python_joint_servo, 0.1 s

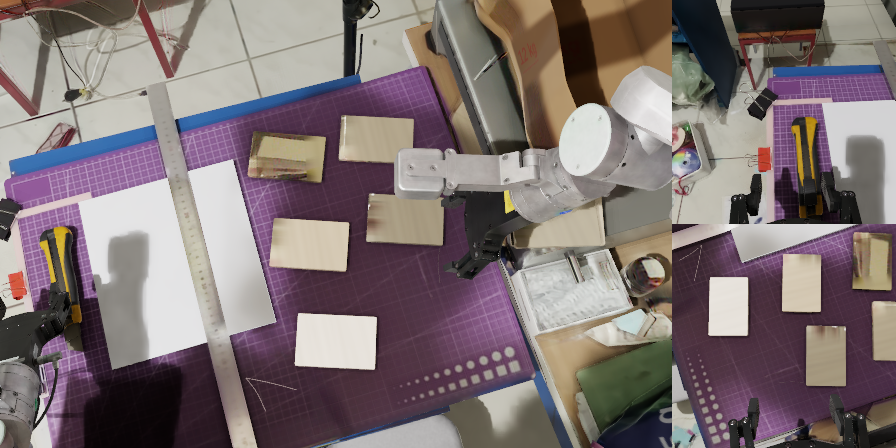R joints 82 69 -86 -112 39 48 55, 372 -189 153, 9 40 -91, 97 -24 -1, 69. L joints 13 16 -12 -130 -27 68 9, 424 308 89, 77 3 -64, 4 -100 -1, 58. Camera 164 -1 961, 29 -7 -95, -24 -97 0
right.servo_j([1.433, 1.202, -1.504, -1.955, 0.678, 0.837, 0.956])
right.gripper.move(0.069)
left.servo_j([0.231, 0.285, -0.217, -2.261, -0.479, 1.185, 0.152])
left.gripper.move(0.058)

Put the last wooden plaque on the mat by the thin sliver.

right.servo_j([1.449, 1.264, -1.479, -2.011, 0.665, 0.850, 0.994])
right.gripper.move(0.070)
left.gripper.move(0.059)
